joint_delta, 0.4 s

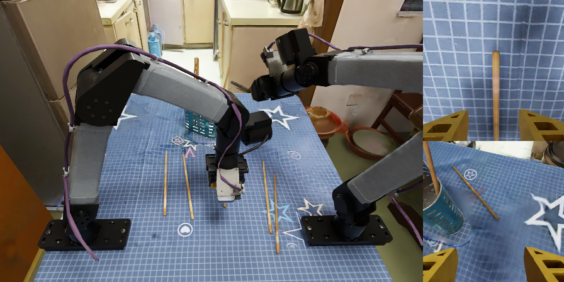R joints 28 73 53 -20 6 6, 340 -150 206, 73 27 -63, 33 -94 -1, 49. L joints -70 113 79 -56 0 108, 122 -26 46, 0 1 -100, -4 100 1, 37. Camera -319 21 582, 76 -2 -65, -2 -100 0

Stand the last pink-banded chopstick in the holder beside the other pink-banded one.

R500500500500500500501 L504512469530498503499
